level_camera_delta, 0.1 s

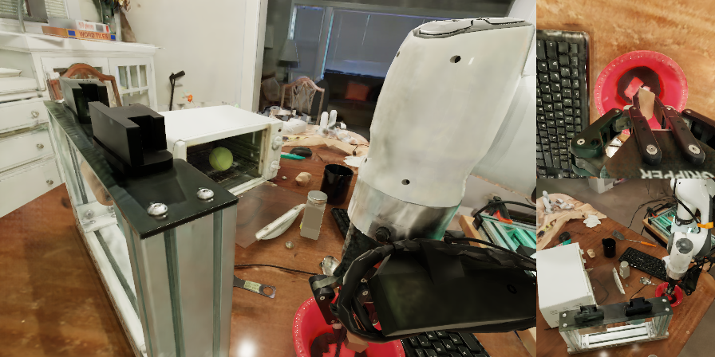R 141 312 214, 0 100 0, -99 0 -15, 21. Camera 384, 5 45 89, 99 -11 0

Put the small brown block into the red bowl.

R500508501500500500479
